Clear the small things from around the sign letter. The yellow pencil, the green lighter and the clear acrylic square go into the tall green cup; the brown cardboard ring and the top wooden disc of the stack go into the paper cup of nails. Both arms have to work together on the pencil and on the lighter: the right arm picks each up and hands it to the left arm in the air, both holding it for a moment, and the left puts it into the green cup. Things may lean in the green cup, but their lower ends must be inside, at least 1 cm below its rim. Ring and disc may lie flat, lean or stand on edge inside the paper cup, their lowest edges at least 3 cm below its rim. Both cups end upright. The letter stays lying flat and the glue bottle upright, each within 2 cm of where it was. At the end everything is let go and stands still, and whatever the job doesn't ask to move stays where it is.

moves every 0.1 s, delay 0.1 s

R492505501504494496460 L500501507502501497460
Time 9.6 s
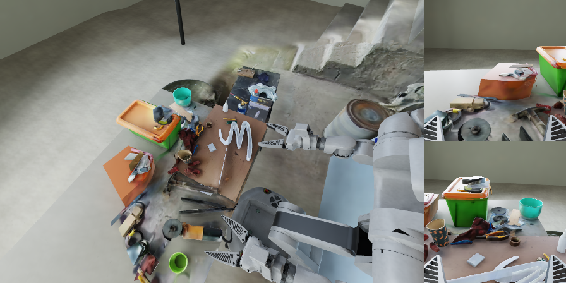C558 R562683376418537544547500588119e695637288 L497682264415530544547506588119e643635189

R484511503508488492460 L500502513504502493460
R478512504510486491460 L500500517505503492460
R477512504510486491483 L499499517505503492460
R478513504510485490492 L499500517505503492468e483527501
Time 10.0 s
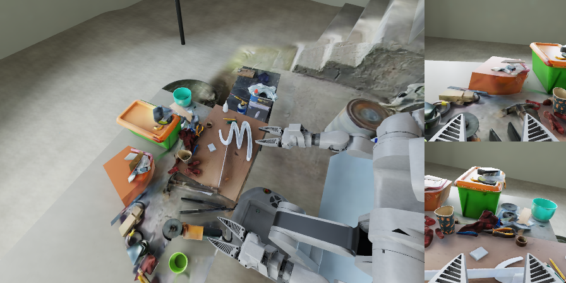C558 R556688377416542534530485594059e695649302 L497684269421537549550495586042e640642190

R478512505510485490500 L499499517505503492493e479530502
R477512506510485491500 L499499518504504492500
R478512506510485491500 L498498518505503492500
R478512507511486490500 L498497518506503492500
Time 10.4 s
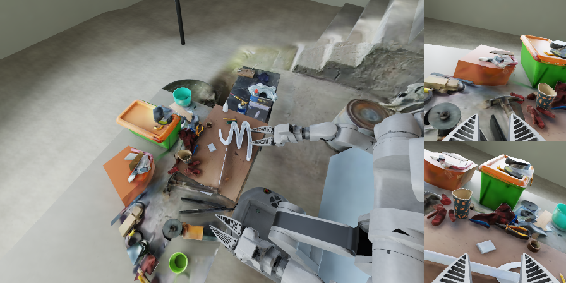C558 R548693377416549523510472596058e692659320 L498685275427542554553485584034e633652192

R478511507511486490500 L498498518505503493500e470538518
R478511506510485490500 L498497519505503493500e465537519
R478512506510485490500 L497498517505503492500
R478512507511486491500 L497498517505503492500
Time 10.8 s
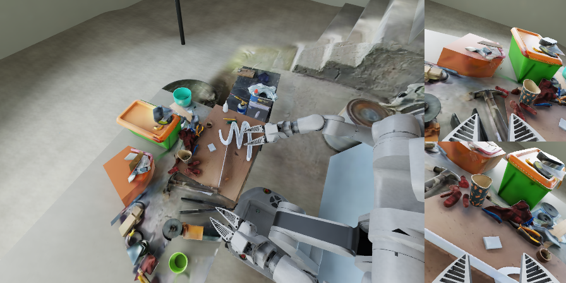C558 R540699378420558513486460591058e685664344 L498685282435547560554472580034e622666198

R478511507511486491500 L496497518505503493500
R479511508511485490500 L497502515504503492500e455506472
R479510510511486491500 L497503515504503490500e453507478
R478510511511486491500 L496502515504503490500e455503479
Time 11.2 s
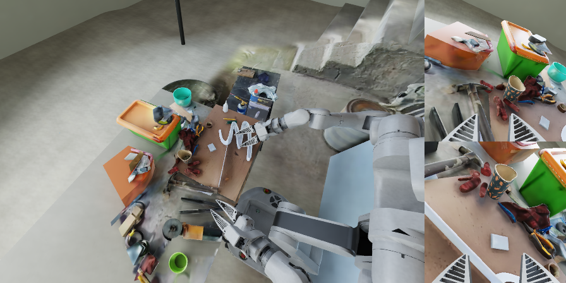C558 R532706379428569505459452578058e673661368 L499686290444549567553459574034e606673197

R477509510511485491500 L495501515504503491500e458497476
R475505511512485492500 L495502514504502492500
R475504512512486492500 L497502515504502492500
R473501514512486492500 L498502515505503492500e470486475
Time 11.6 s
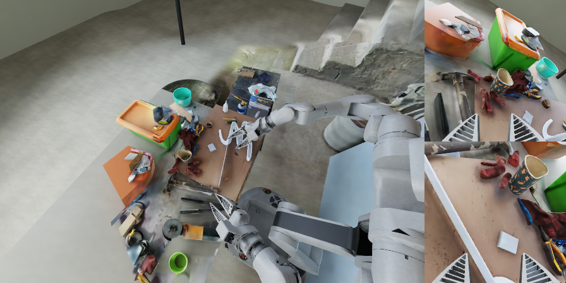C558 R526713379437578500440451563058e661656383 L498686296452551571550449570034e593672190

R470498516512486493500 L497501515505503492500e469481472
R468496516511486494500 L500503515504503491500
R468497514511486494500 L500503515504503492500
R468498511510486494500 L498501515504503492500e473488489
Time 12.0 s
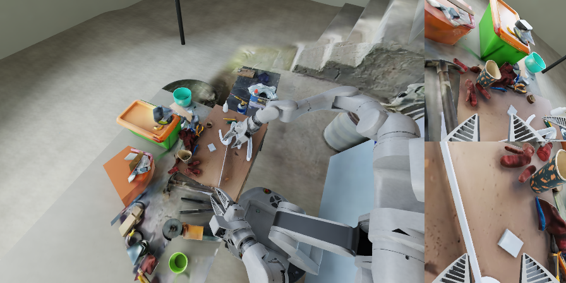C558 R519720383450587501420454539058e643653391 L498687303463551577546438563034e581667182

R469500508509485494500 L498500516505503492500e472486488
R471502506509485493500 L498501515504503492500
R472504505510485492500 L499501516504503492500
R471504505510485492500e453491502 L497500516504502492500
